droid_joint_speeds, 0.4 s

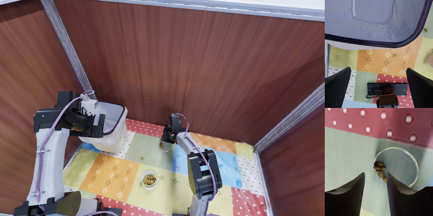R joints 16 108 74 -22 -11 26, 413 -59 66, 47 34 -81, -2 -92 -39, 33. L joints 11 85 111 -88 6 10, 273 270 312, 49 -1 -87, -2 -100 0, 87. Camera -45 -56 871, 67 2 -74, 7 -100 3

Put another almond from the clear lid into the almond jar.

[0.06, 0.11, -0.09, 0.21, 0.11, 0.16, 0.62, 0.00, 0.00, 0.00, 0.00, 0.00, 0.00, 0.00]
